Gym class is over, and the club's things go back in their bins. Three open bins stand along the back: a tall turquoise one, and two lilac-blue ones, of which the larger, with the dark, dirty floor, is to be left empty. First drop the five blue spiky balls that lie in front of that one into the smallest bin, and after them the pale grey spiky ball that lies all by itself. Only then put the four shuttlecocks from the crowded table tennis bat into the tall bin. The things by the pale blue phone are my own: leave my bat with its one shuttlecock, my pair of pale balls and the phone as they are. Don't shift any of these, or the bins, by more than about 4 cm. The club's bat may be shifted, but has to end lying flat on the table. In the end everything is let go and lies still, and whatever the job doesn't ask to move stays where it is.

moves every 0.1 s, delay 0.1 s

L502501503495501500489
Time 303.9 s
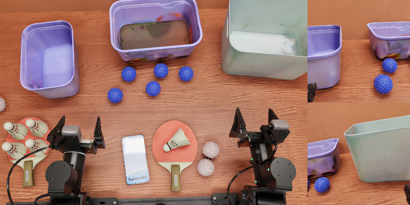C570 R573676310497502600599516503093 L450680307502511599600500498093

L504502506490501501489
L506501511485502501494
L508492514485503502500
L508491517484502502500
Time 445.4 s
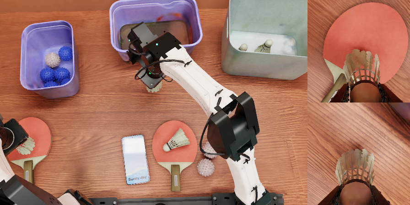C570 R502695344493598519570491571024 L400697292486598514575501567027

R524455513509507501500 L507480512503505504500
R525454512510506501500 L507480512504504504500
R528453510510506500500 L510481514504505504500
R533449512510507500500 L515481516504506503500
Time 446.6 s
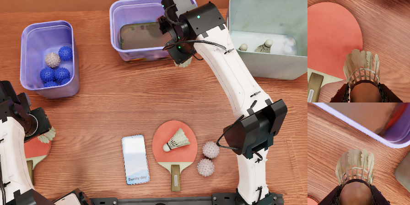C570 R524672354501595532581481556024 L416693300489598517587502549027

R530460507509504499500 L510484513504502502500
R530460506510504499500 L510485514505502502500
R532462506510504498500 L513486515504503502500
R536461507510505498500 L517486516504504502500
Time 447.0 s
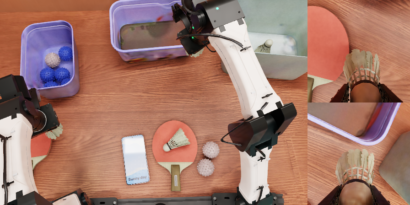C570 R533663358503592538583476550024 L422693304490598518591502541027

R540459509511506498500 L522486519504505502500
R541462509511506498500 L525487521504506501500
R541468509509506498500 L528487523504506501500
R542472509508506497500 L529490523503506500500
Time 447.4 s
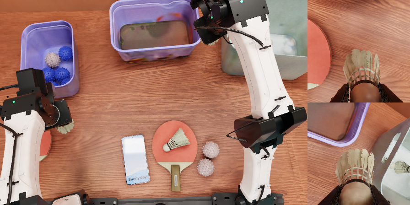C570 R544654362506589546586472542024 L432692308492598520595502531027

R543477511508506497500 L530491523503506500500
R543489513505506497500 L529491524503506500500
R542498515503507498500 L529491525504507500500
R541502517503507499500 L530491526504507500500
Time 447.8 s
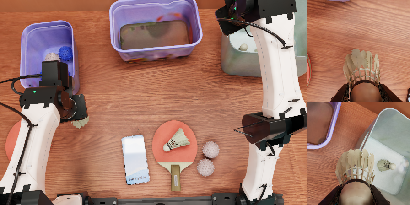C570 R557648366511585552589469533024 L443692313495598520598501520027

R537510518502506500500 L531491527504507500500
R534517517500505501500 L531491528505506500500
R528529514496504502500 L531491527505506500500
R524534513495504504500 L531492527505507500500
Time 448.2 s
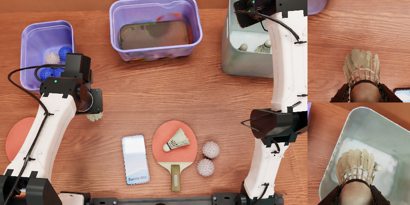C570 R568649372515582555591467524024 L453693318497598520600501510027

R519540514494503506500 L532492527504507500500
R516543513494503507500 L533493527504507500500
R514544513494503508500 L533493527504507499500
R512544512495502509500 L533494527504507499500
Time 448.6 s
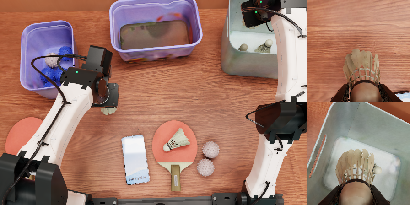C570 R577660379515585551594472520024 L465694325500598521600501497027

R510544512495503509500 L533495527504508499500
R508546510495503510500 L535496527504508499500
R507547510495503510500 L535498527504509499500
R506548508495503511500 L535499527504510499500
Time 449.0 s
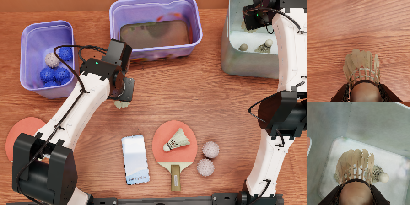C570 R581672384510587549596479518024 L476695331502598521599501487027

R506548507495503511500 L534503526503511499500
R505548506494504510500 L534505525503512499500
R504545505494503509500 L530509522502512498500
R503541504495503508500 L525510519502512498500
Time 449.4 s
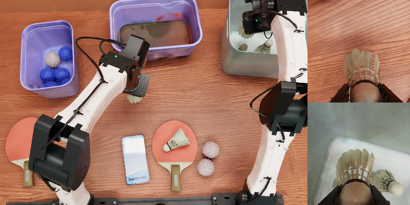C570 R583683387505588547598486516024 L485699336504598521597501477027

R503535502496503508500 L520508517501510498500
R502524499497502506500 L516502513501508498500
R501521498497502506500 L514501512502507498500
R501520498497502505500 L512501511502506498500
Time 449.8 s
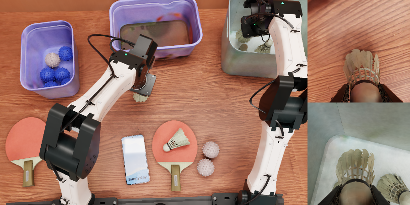C570 R584693389502590544599491514024 L490704339504598519595502468027

R501522498497502505500 L511503511501506498500
R501523497496502504500 L510503510501505497500
R501522497496502504500 L511502510502505497500
R501520498497502504500 L510501510502505497500
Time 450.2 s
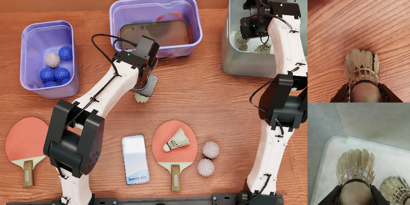C570 R584697390500590543599493514024 L492707340505598519593502463027

R502518498497502504500 L509503508501505498500
R502517497497502504500 L509503507500504498500
R502515497497501504500 L509501507501503498500
R502512497498501503500 L509497508501502497500
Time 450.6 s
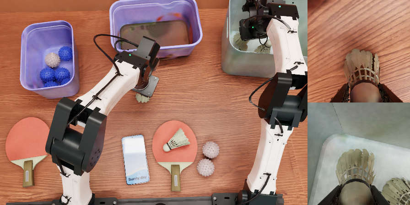C570 R584700390499591542599495513024 L492709340505598518592502461027

R501509497498501503500 L508495508502502497500
R501507497498501503500 L507495508502502497500
R501508496498501503533 L507495508502502497530
R501507497498501502533 L507495508502501497530
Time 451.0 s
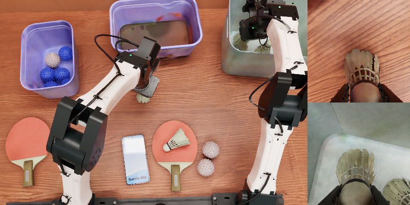C570 R585700391499591542599496513031 L493710341506598518591502460034

R501506496498501502518 L506495507501501498515
R500506497 L504497504
R499506497 L502499501
R499504498
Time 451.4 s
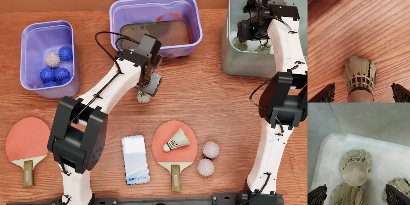C570 R585701390497591541599497512056 L495708343508598519591501459055

R500502499
hold
hold
hold
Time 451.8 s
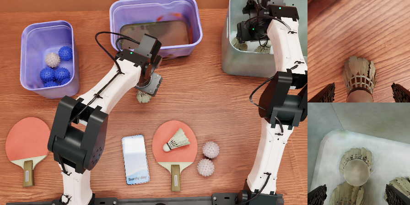C570 R585702390497591540599498512056 L495708343508598519591500459055

hold
R498484495501498501500 L497490499502498499500
R496469490501495502500 L494481497503495499500
R492449484502491503500 L487470494506492498500
R490425483506488503500 L480459493508489497500
R492424496512490501500 L482465494507490498500
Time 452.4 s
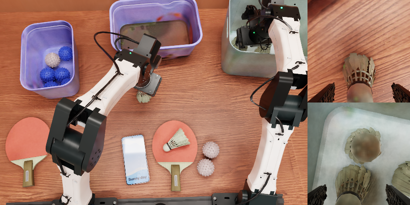C570 R583703382492595529599504515056 L494705341509597520592500460055

R491420499516490500500 L479473493506490499500
R488426494513490500500 L473484491504489500500
R485430487510489500500 L467483490504488501500
R488441494511491500500 L473483495504490500500
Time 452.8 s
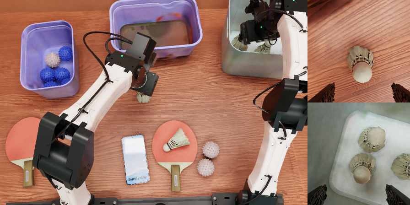C570 R581689378487594531597506522056 L491697339510596526594499465055

R483441493511490499500 L475484496504491500500
R477440488510489499500 L475488494503491501500
R473437484510489499500 L473489492503490501500
R476443491512490499500 L477490494503492501500
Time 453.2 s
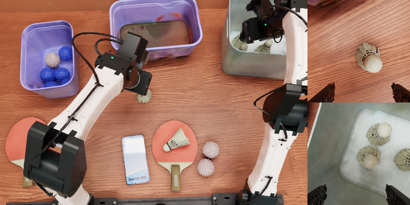C570 R578680374484594529596508527056 L487693338510595529595499470055

R472446490512490499500 L475488493504491501500
R469451486509490498500 L471488491504490501500
R462456482507489497500 L467486490505489501500
R458458483508488496500 L465484491505489501500
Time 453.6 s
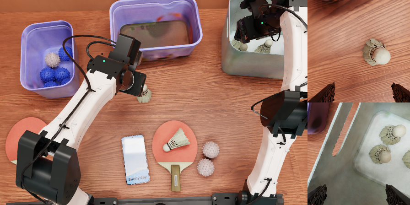C570 R570673370481594529594508535056 L482691336509594531597500474055

R458463483508489495500 L465485492505489501500
R461469481506490494500 L466487491505489501500
R463478480504491494500 L466488489505489501500
R464486480503492494500 L466488489505489501500
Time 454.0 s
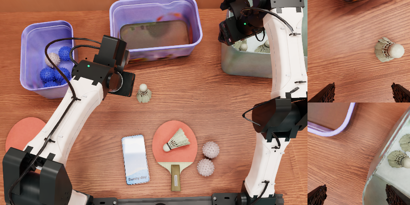C570 R556668365480594528589505546056 L475686335507593536598500481055

R465490480502493494500 L466488490505489501500
R465490482503493495500 L466489489505489501500
R466490484504494495500 L466490489505489501500
R466491484505494496500 L466490489505489501500
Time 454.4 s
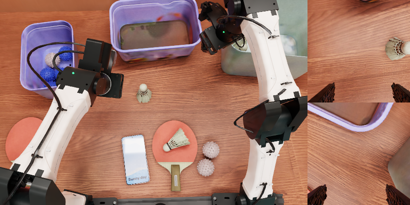C570 R544672359482596521584504554056 L467683332505591540599500488055

R467492484505494496500 L467490489505490501500
R467493483505494497500 L467491489505490501500
R467494484505495497500 L467491488505490501500
R467495484505495497500 L468492488505491502500
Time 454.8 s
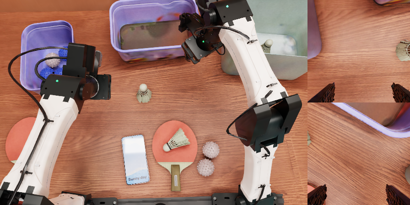C570 R533676355484597517580503559056 L460680330502590544600500495055

R467495484505495497500 L469492488505491502500
R468496485505495497500 L469492488504492502500
R468496485505495498500 L469492488504492502500
R468499486505495498500 L470493487504492501500
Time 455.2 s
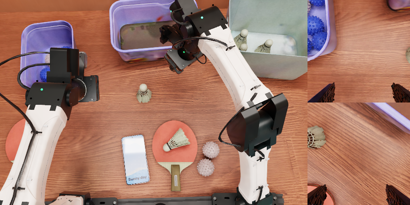C570 R521681350485598514576502565056 L452676328498588548600500504055

R468501486505495498500 L471494486504492501500
R468503486505494498500 L471494486504492501500
R470505487504495498500 L474494486504493501500
R474505489504496498500 L477496487504494501500
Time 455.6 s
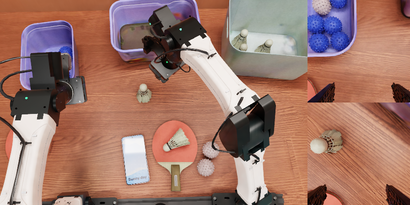C570 R510685345485598514571501570056 L443673326493585551599501512055

R478505492503497498500 L481497489503495501500
R487504495503498498500 L487500491502497500500
R489505497503498498500 L489500492502497500500
R490504497503498498500 L489500492502497500500
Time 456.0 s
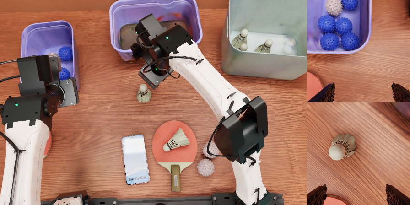C570 R503688341485598514568500573056 L437671324490584553599501517055

R488504496503498498500 L489499492502497500500
R488505496502498498500 L489500492502497500500
R490505497502498498500 L490500493502497500500
R491504498502498498500 L491500493502497500500
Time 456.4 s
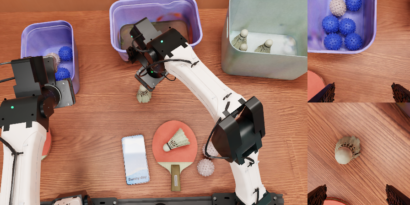C570 R500689340485598515567499574056 L435671323489583554598501518055

R490502498503498498500 L491500493502497500500
R490502498503498498500 L491500493502497500500
R492500500504499499500 L492501493
R494498501504499499500 L494501494
